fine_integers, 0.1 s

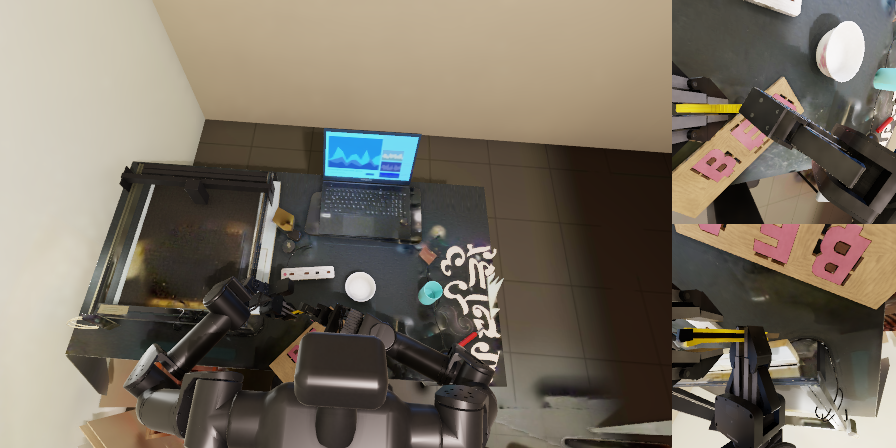R 302 111 116, 32 70 -64, 15 63 76, 29. L 288 158 85, -16 -63 -76, -96 -7 26, 11. Camera 55 17 1363, 41 1 -91, 8 -100 2
30169,11140,11551,4017,26223,11945,2933,28785,15822,8508,18905,-16048,4039,1085

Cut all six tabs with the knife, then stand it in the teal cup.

30075,11148,11560,4072,26293,11949,0,28753,15812,8490,18896,-16047,4038,0
